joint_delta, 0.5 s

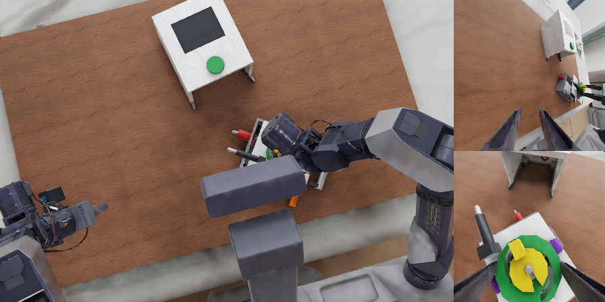R joints 45 99 -51 9 -21 11, 270 -132 140, 22 12 -97, 41 -91 -2, 80. L joints 14 83 -41 18 -45 9, 265 274 189, 18 -60 -78, -2 -80 60, 26. Camera 136 39 1342, 15 -4 -99, -28 -96 0

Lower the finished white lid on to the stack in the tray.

R493519480495512493460 L500500500500500500501
